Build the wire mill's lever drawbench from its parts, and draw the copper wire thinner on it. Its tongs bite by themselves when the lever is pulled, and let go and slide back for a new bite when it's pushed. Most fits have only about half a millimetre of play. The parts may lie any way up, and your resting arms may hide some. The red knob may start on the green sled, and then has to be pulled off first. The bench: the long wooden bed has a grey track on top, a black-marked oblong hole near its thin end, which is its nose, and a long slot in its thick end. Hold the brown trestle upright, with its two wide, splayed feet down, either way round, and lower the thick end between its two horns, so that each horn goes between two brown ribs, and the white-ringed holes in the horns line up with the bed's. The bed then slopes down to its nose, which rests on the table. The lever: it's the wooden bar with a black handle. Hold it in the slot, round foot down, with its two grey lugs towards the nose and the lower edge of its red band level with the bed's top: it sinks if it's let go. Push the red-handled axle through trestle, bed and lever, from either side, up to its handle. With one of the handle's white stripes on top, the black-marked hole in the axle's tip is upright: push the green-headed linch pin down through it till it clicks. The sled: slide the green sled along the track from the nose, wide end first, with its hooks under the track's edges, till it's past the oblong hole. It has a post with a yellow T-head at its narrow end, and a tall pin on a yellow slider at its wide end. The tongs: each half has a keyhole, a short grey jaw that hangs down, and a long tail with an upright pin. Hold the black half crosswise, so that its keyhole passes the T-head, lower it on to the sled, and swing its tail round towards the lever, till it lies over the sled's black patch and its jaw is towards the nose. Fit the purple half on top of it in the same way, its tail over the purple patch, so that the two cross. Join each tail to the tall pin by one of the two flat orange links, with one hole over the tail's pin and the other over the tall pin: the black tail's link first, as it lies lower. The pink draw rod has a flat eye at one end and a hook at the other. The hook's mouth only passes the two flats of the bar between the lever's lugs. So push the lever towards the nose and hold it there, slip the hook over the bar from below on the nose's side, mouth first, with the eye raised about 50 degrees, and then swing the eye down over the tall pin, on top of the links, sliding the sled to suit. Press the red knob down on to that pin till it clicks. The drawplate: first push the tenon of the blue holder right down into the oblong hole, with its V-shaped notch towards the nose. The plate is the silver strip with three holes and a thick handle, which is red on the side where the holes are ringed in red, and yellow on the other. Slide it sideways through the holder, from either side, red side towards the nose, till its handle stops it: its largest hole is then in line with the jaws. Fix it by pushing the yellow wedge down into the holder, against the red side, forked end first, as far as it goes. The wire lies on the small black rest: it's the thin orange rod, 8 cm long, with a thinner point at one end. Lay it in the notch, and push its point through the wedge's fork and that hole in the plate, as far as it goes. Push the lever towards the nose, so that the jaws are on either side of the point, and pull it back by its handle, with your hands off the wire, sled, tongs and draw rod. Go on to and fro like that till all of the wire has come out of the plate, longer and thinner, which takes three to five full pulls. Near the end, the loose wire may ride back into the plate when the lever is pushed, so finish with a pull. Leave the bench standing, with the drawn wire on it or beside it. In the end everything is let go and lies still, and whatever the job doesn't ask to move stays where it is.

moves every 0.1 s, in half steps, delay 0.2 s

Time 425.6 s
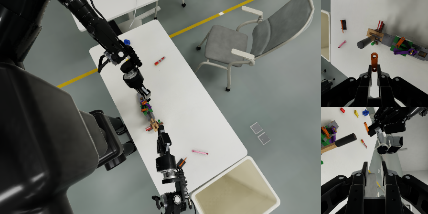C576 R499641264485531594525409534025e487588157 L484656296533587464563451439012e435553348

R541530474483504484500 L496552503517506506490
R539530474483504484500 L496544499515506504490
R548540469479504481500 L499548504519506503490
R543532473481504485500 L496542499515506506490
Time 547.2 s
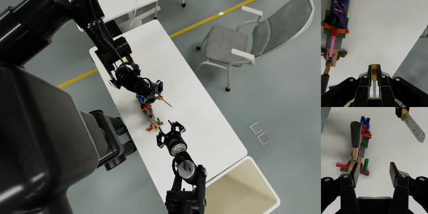C576 R503662269471569566583484553054e507576184 L498660303540591502440528425013e447559337

R477564483491508507500 L463502497485482508490
R475568483491508509500 L461506498487482508490
R478560489493506507500 L461508498487484508490
R483542494495504505500 L475504498491490505490
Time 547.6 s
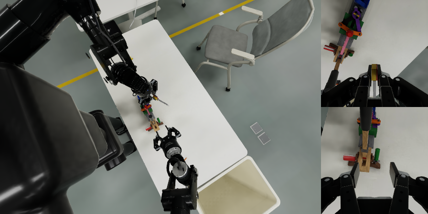C576 R500673265471572564586490550054e506580185 L492660302535593498448518417013e444559341

R486534500495504505500 L478506499492492503490e495494505
R488532502495504505500 L477508497494492503490e498492500
R488530502 L478506499497494505490
R490524501496502503500 L484504498496494503490
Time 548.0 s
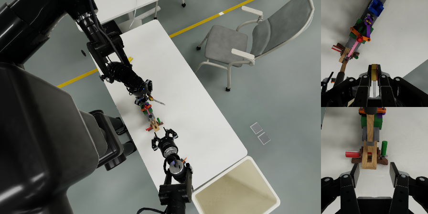C576 R498684264471573561589496546054e505587188 L485662301531595494456509411013e442560344

R492520501 L486504498496494503490
R492518501498502502500 L486504498496496503490
R492516501 L488504498496496503490e501488494
R492516501498502502500 L488504500e505484491
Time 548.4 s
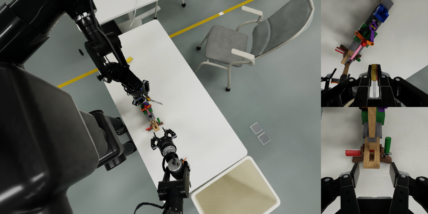C576 R496688264471574560589498545054e505589190 L482663301530595493459506409013e441560344

R494514503e500506516 L491500497498498500490
R494512503498502502500e500504516 L491502495
R499504504 L496502499
Le501496496
